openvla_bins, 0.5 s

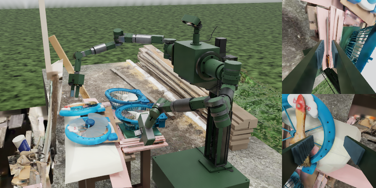R -469 9 2137, -11 99 0, -63 -7 77, 65. L 1 245 1670, -22 54 81, -24 -83 49, 16. Camera 855, 0 -94 -34

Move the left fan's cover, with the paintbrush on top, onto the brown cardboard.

done
